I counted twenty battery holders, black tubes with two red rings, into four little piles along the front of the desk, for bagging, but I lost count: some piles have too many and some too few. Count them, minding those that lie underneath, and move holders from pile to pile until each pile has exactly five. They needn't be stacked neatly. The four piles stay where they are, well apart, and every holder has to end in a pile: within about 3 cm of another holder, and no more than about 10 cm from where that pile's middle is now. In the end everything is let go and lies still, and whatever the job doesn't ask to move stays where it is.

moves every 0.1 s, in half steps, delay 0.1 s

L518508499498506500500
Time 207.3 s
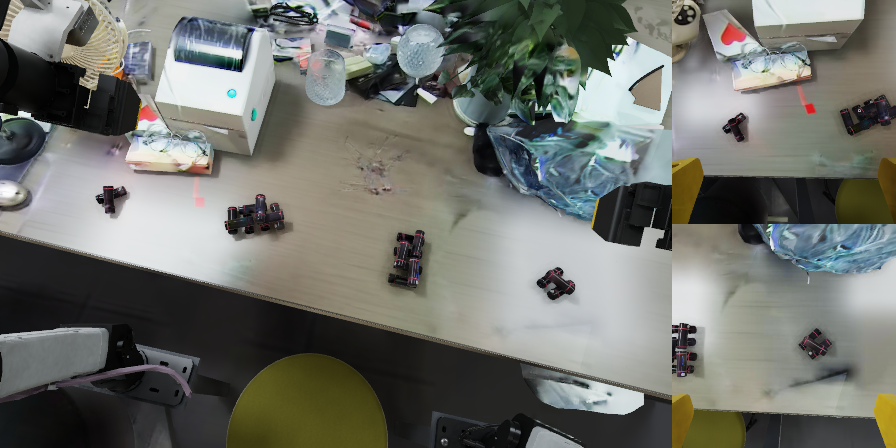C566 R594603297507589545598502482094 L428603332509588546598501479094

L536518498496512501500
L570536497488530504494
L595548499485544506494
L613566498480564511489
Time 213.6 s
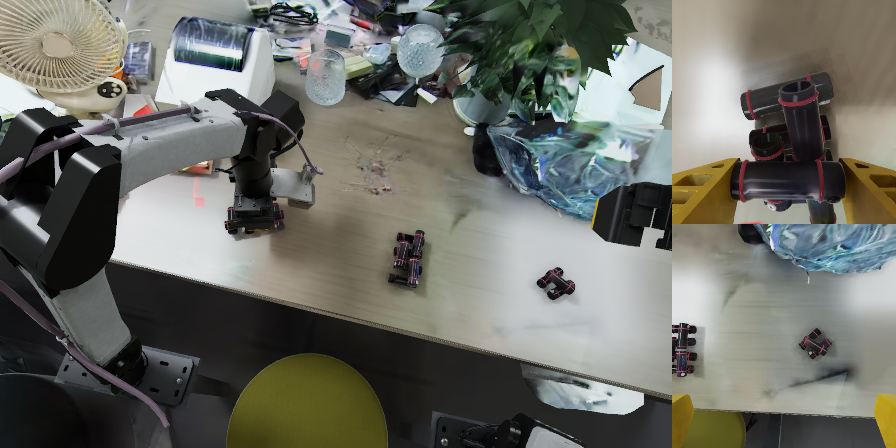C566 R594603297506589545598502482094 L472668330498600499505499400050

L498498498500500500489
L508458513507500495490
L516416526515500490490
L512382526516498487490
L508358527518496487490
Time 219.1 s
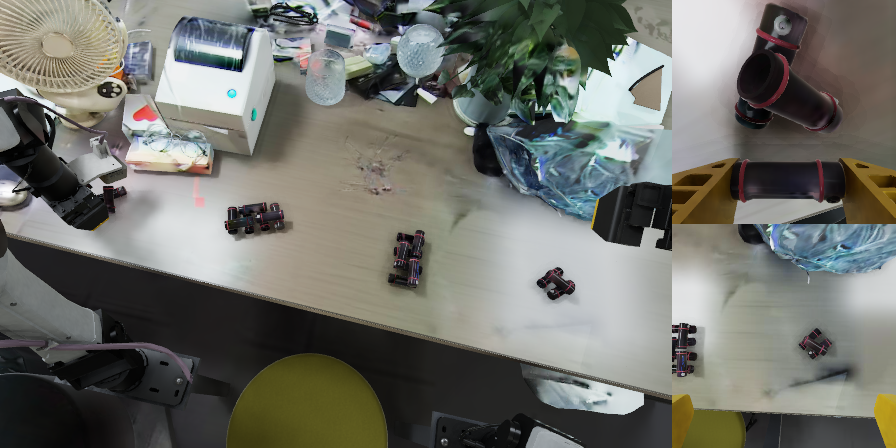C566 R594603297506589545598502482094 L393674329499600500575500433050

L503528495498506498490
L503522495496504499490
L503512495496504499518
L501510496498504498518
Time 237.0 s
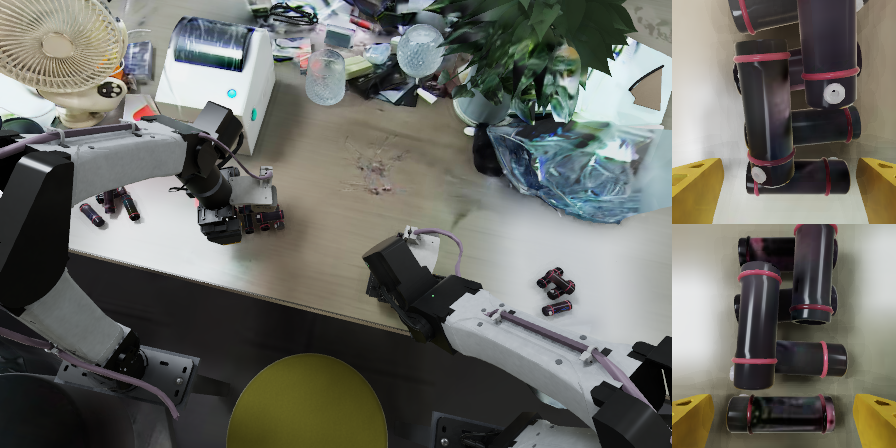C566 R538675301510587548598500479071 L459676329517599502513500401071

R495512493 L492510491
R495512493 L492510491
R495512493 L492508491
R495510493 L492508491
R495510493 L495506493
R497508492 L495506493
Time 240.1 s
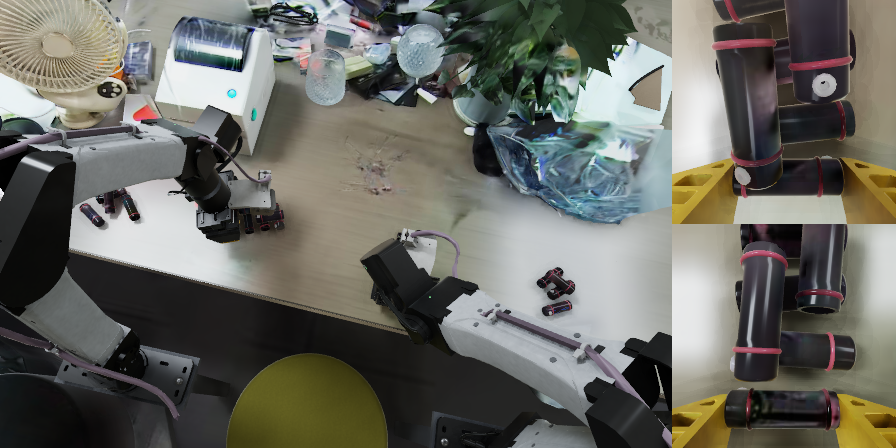C566 R537677300510588547598499481050 L458677328516599501513499401051

R500500500500500500490 L500500500500500500489
R500500500500500500490 L500498500500500500489
R488456516507500505490 L507460519510500496490
R476414530514500512490 L514420536517500493490
R480372529516498514490 L512380537519498493490
R486344529516496514490 L510352535521496493490
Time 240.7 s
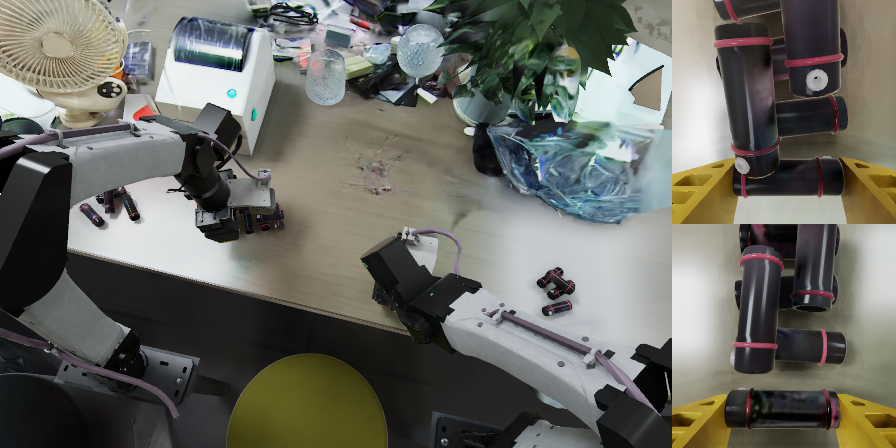C566 R537670300509588547598500482050 L459671328516599501513499401050

R532354509509492509490 L469356523517486493490
R570372497505486505490 L434370515514478496490
R616414481500480502490 L390406508508470499490
R634442474496470499490 L371434503508468501490
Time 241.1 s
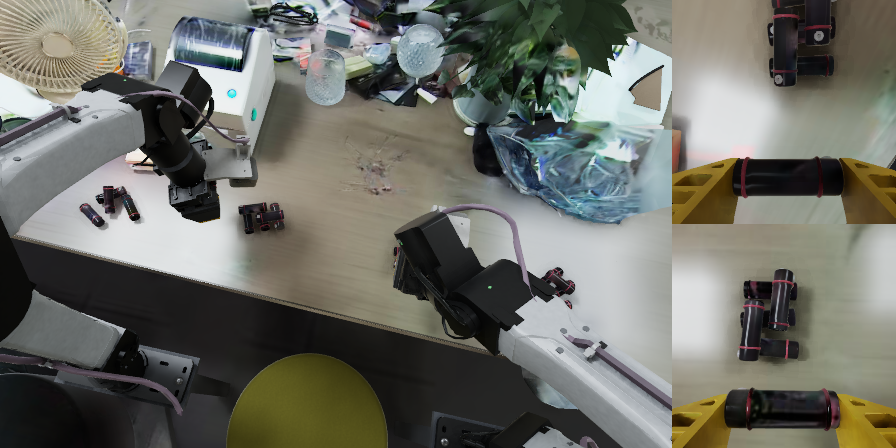C566 R545653299507588547599501484050 L451655329517599504523500403050

R644480461489460498490 L358464497504466501490
R644512449481452495490 L355482491502466500490
R633518448481444497490 L354494485500466500490
R625512456486438500490 L355498481500468500490
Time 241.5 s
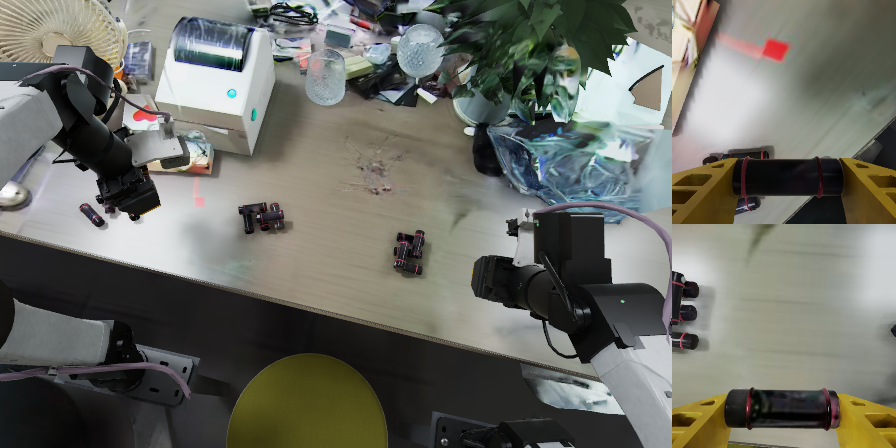C566 R574649293505591541599500489050 L425651328514599508547500412050

R622506462492436503490 L358500484502470500490
R623498474498436502490 L360506488500472500490
R618494489508440499490 L375520494500478500490
R611500494512446496490 L385524504504484501490
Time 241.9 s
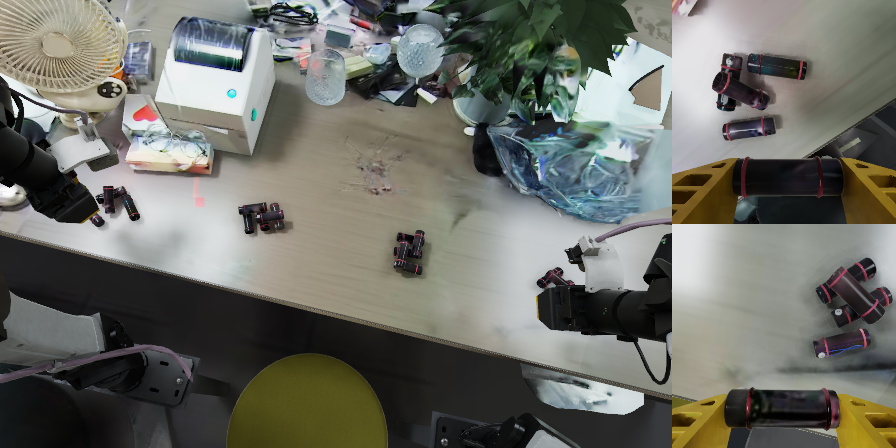C566 R601654284494595529600504509050 L397654324513599508568496427050

R577522498510456496490 L423536510506490501490
R551536502510466496490 L450546514507494503490
R526534508510476496490 L481542509
R509532503506486499490 L500540498499498496490
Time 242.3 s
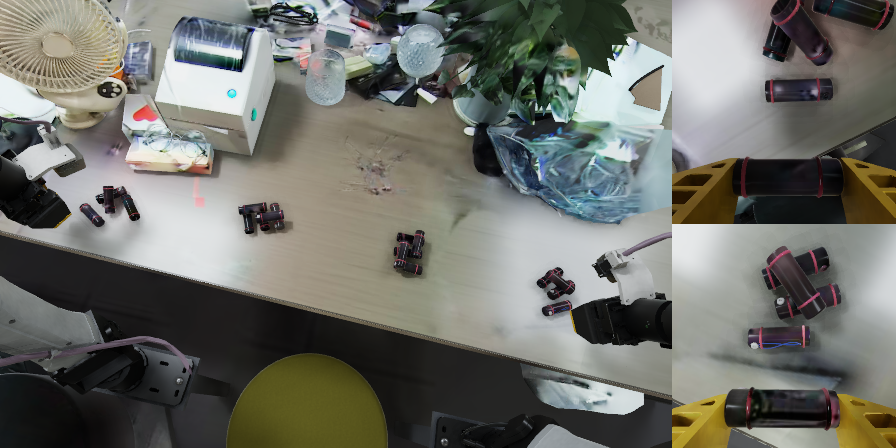C566 R611660283491595529597502525050 L386661325511599512573500432050

R495522497505492503490 L503524495
R493510497503498506490 L504510499
R496502499505500505490
R498500498505502503490
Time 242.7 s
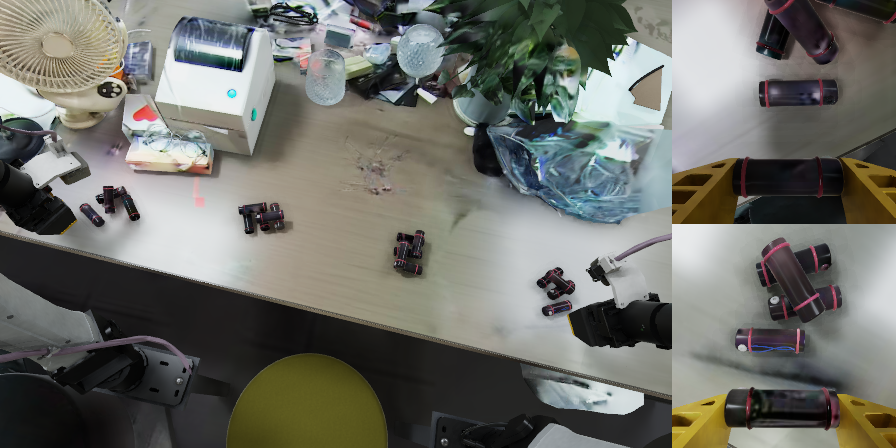C566 R612663283490595529595501530050 L386665325512599511573499432050

R498500498505502503490
R496500499503502506490
R498500498503502506490
R498500498503502504490
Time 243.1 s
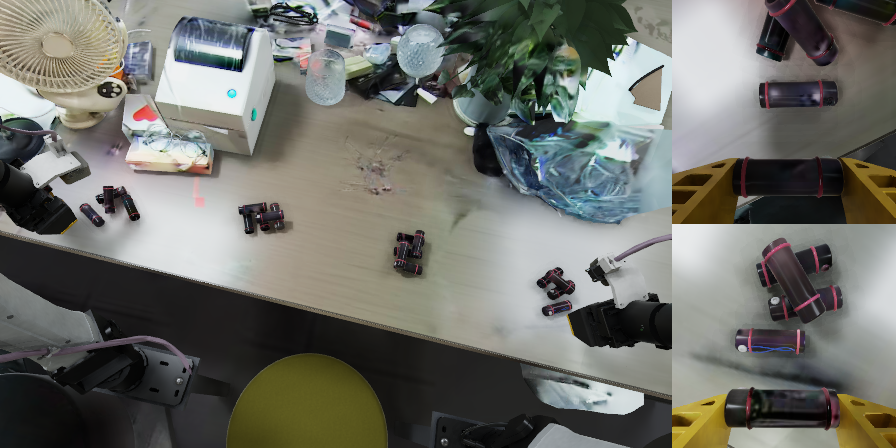C566 R612663283490595529595501530050 L386665325512599511573499432050

R498498498505502503490
R498498498505502503490
R498498498505502503490
R495514497505502503490 L504514499
R495530495505502503490 L506528501
R492548491503504506490 L508544499
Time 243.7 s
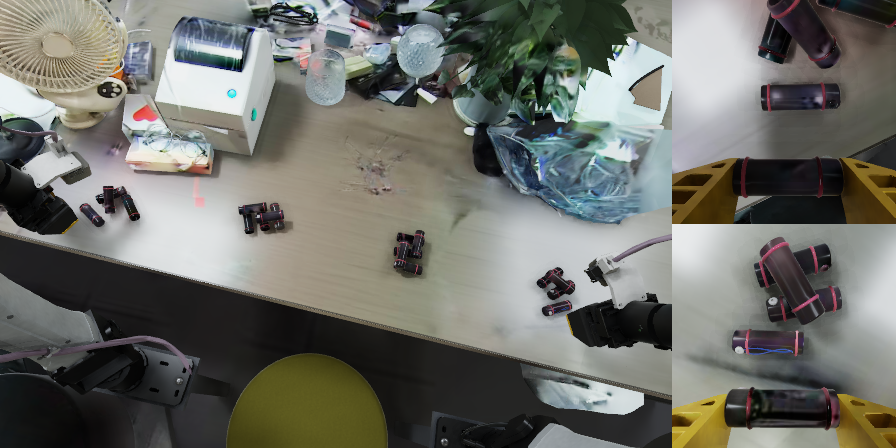C566 R612665283491595530595500531050 L386666325512599512573500432050

R492556491501504508490 L508550497
R491556491501502508490 L510548496
R491552493501502508490 L508544497
R493538495501502506490 L506532499
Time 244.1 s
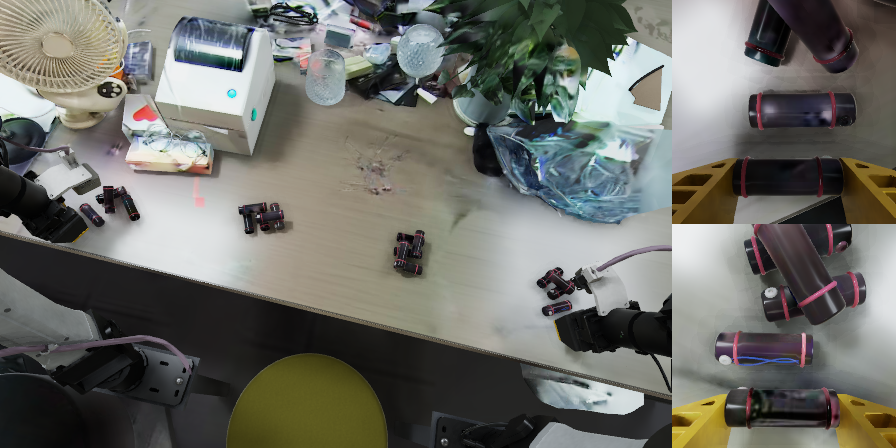C566 R612675283491595530595500530050 L387675325512599512574499432050

R493526495501502506490 L506522499
R495512497503502506519 L506510501500502500518
R493510495503502506519 L506510501500502500518
R493508495501502506512 L506508499498502500512
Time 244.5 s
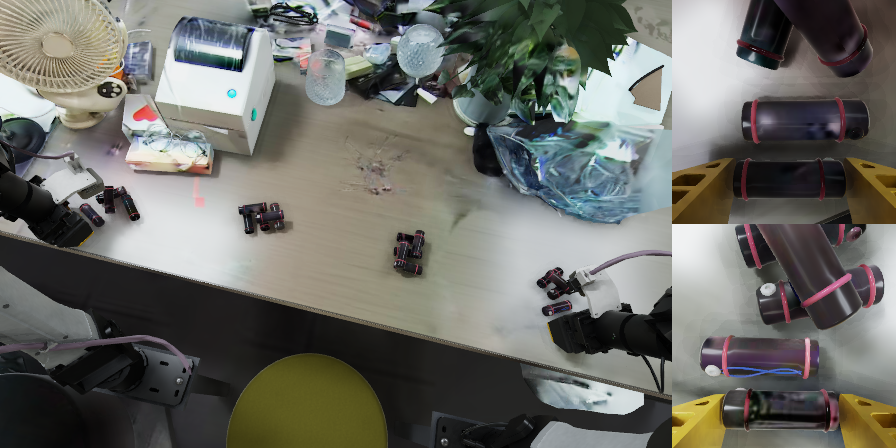C566 R612678283490595530595500530061 L387677325512599512574500432061

R495504495503504506500 L506506499
R495504495503502506500 L506506499
R493504495501502506500 L506506499
R509464509508502499500 L494464515505500505500
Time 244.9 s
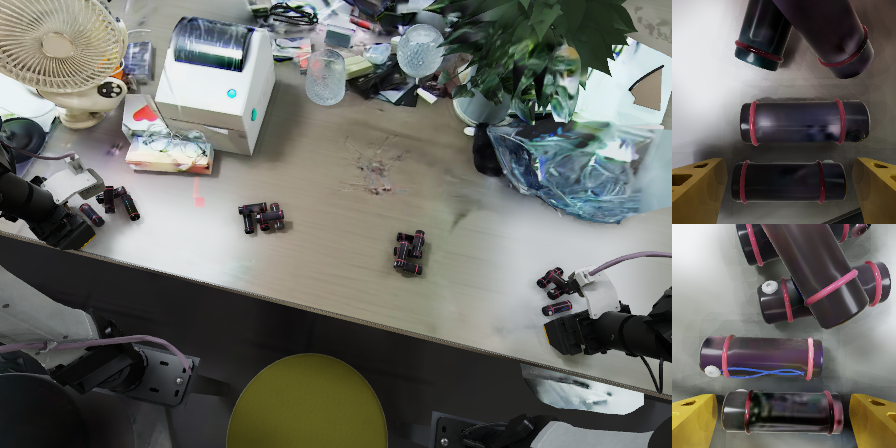C566 R612678283490595530595500530067 L387678325512598513574500432067

R526426520513502492500 L483422531512500510500
R526384522515504490500 L485376531514500510500
R528356524518506487500 L485338533518496511500
R507344519517514493509 L514324526521486507509
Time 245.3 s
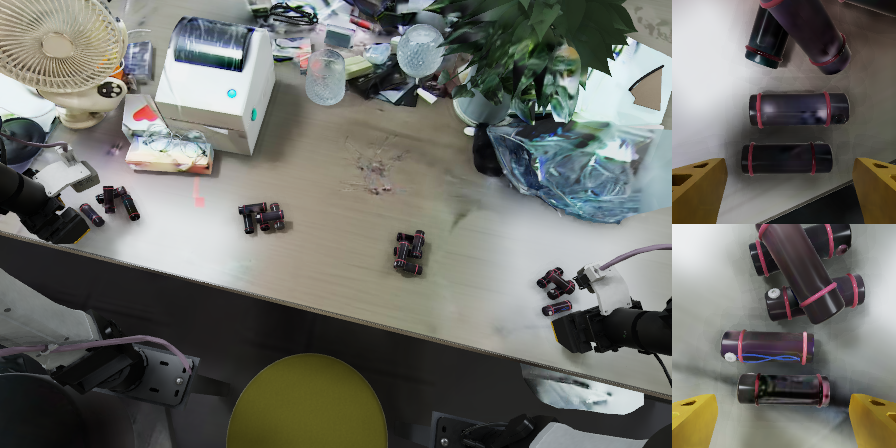C566 R612669283490595530595500531067 L387669325513599512574498433067

R489342518516522499509 L542326520524478498509
R474346526515534504515 L572338517525468490515
R463350532515540506511 L584346519524458486511
R457354537515548508513 L597352521526452486512
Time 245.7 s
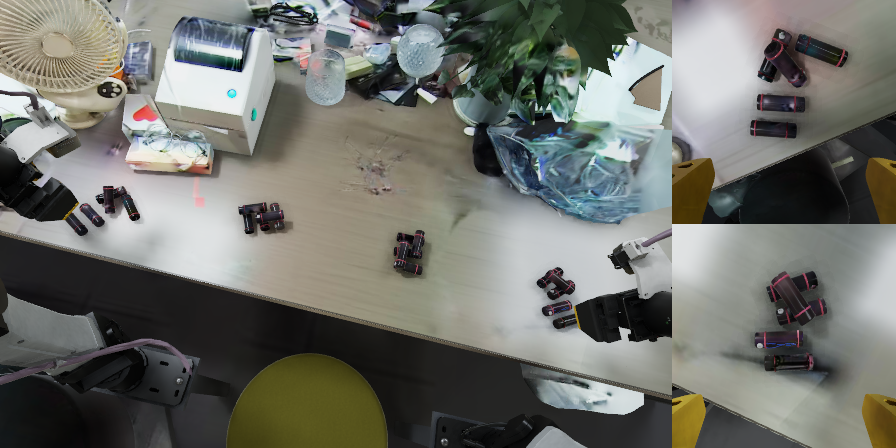C566 R608643285493594534598500521086 L397642326514597520581500442086

R457354537515554508508 L601352522528446485508
R462354539515554506500 L601350520528446487500
R463354536515552504500 L598350519528446487500
R469370531514546502500 L585364515525452490500
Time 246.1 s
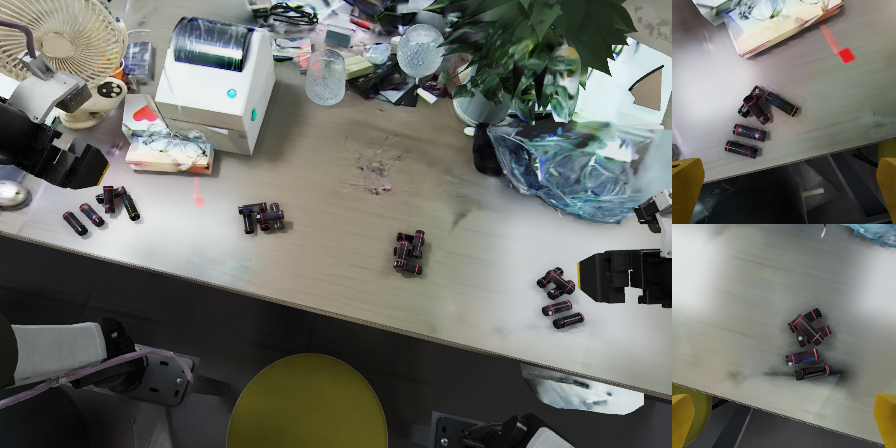C566 R600624291497592539600501505093 L413624329515593533590501457093

R474388526512542502500 L570380507519454493500
R483418519507534503500 L547406503514462496500
R488434516504528501500 L533422501512468500500
R497456509504522501500 L510448500509476503500
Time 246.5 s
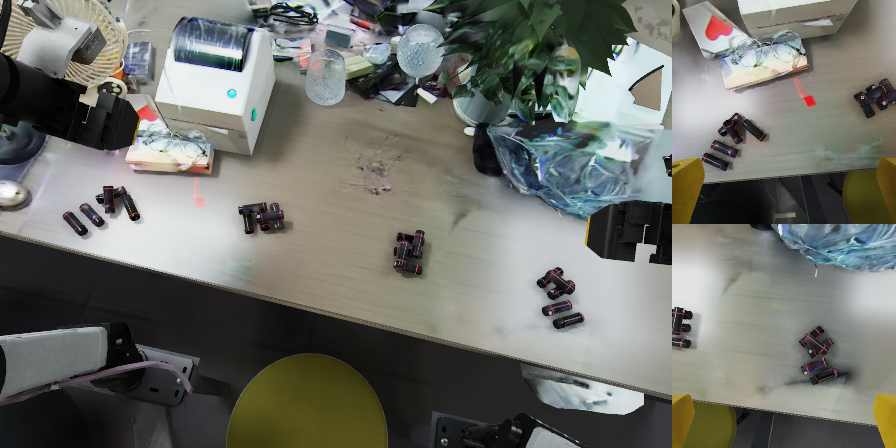C566 R594608296503590543600502490093 L427608331514590542596499471093

R503472504504516499500 L498468500507482503500
R506482497504512499500 L490480500505488503500
R504484497504508499500 L491480497503492506500
R502484498504506499500 L491480497505496505500
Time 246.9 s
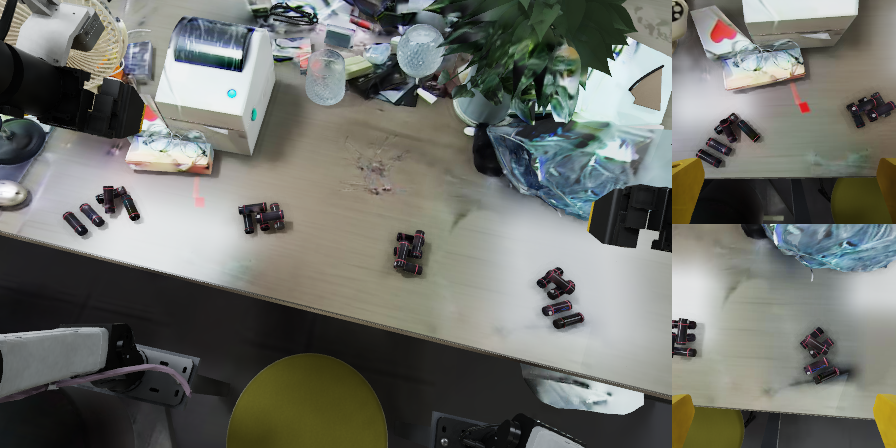C566 R594605297505590543599502485093 L428605332512589544597498477093

R502484498504504499500 L494480499505496505500
R502484498 L494478499507496505500
R502484498 L494478499507498505500
R502484498 L493478497507498505500
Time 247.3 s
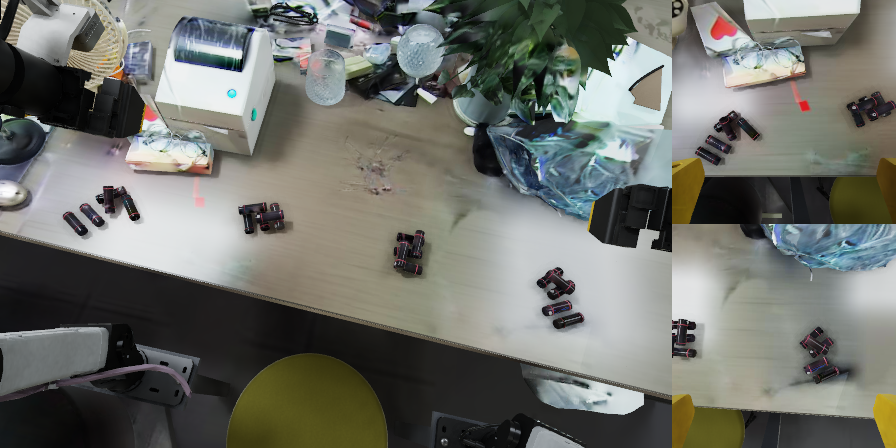C566 R594605297505590543599502484093 L428605332512589543598498478093

R502484498 L494478499507498505500
R502484498 L494478499507498505500
R502484498 L493478497507498505500
R502488498 L494478499507498505500
R502490498 L494478499507498505500
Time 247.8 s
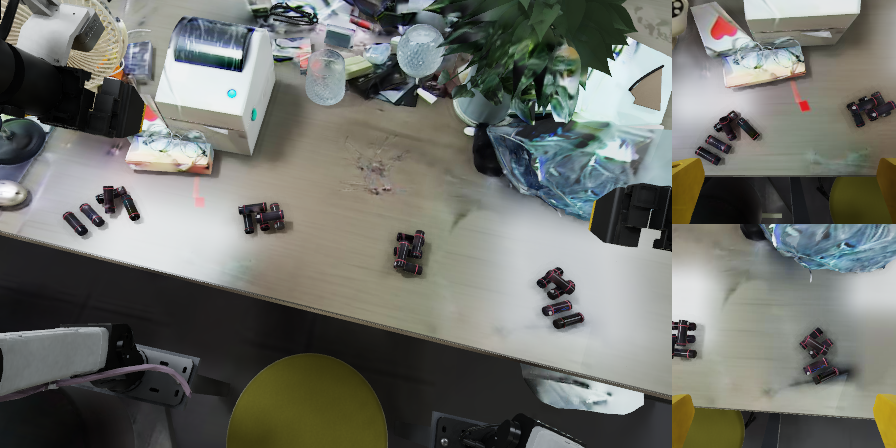C566 R594604297505590544599502484093 L428605332512589543598498478093

R502490498 L494478499507498505500
R502490498 L493478497507498505500
R502490498 L493478497507498505500
R500490498 L493482497505498505500
R500494498 L495484497505498505500
R500496498 L495484497505498503500
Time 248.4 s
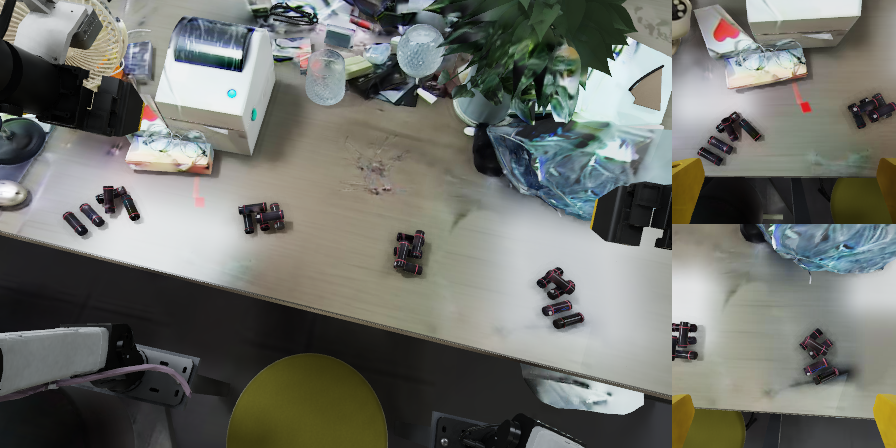C566 R594604297506589544599502483093 L428604332511589544598499479093

R500496498 L495486497
R500498498 L495486497
R502496498 L495486497
R502498498 L495486497
L495486497
L495486497
L497490496
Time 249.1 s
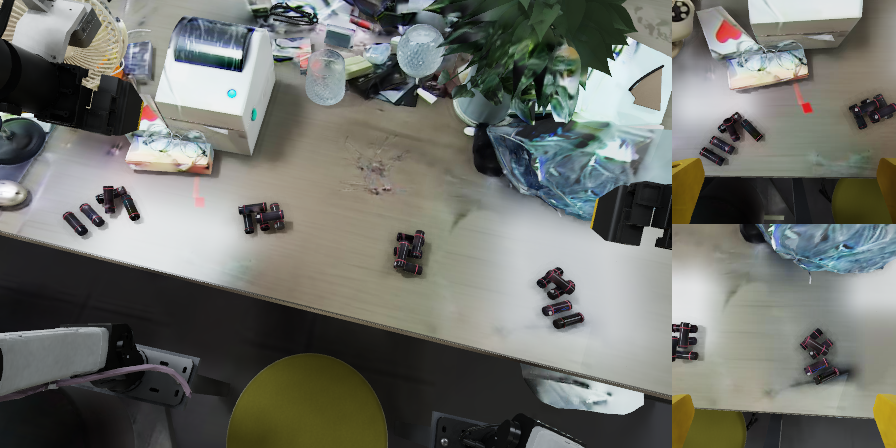C566 R594603297506589544599502483093 L428604332510589545598500479093

L498492498
L500494498
L500494498
L499496496
